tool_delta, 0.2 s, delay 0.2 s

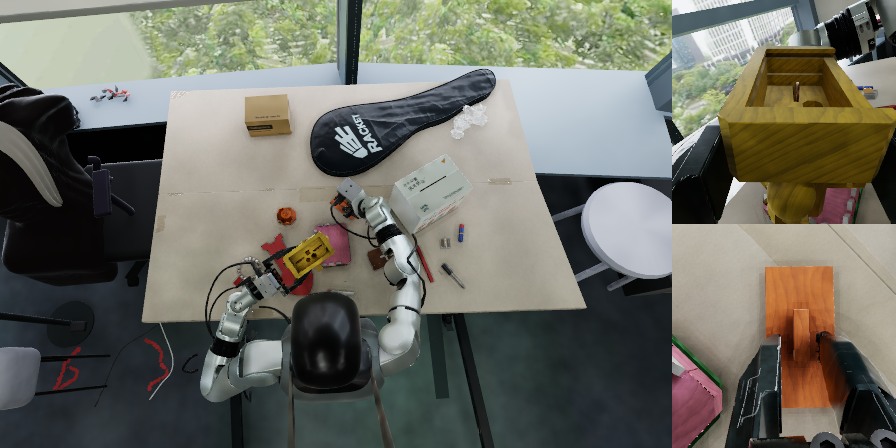R 29 1023 415, -47 81 35, 63 3 77, 21. L -90 858 210, 82 -13 56, 56 33 -76, 62. Camera 1039, 0 94 33, 100 0 0

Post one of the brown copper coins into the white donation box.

R507500478500500499501 L500500500500500500459
